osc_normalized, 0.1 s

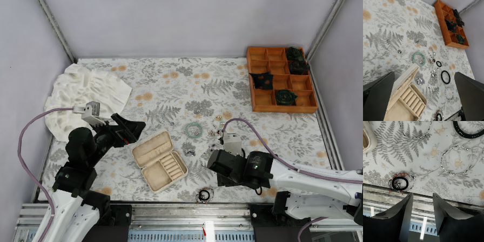R 108 -114 111, 46 17 -87, 15 -98 -11, 31. L 235 188 244, 87 -44 -20, -23 -73 64, 92. Camera -180 10 971, 51 2 -86, 1 -100 -2

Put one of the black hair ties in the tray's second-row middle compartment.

[-0.020, 0.019, -0.044, -0.030, 0.046, 0.000, 0.53, 0.000, 0.000, 0.000, 0.000, 0.000, 0.000, -1.00]
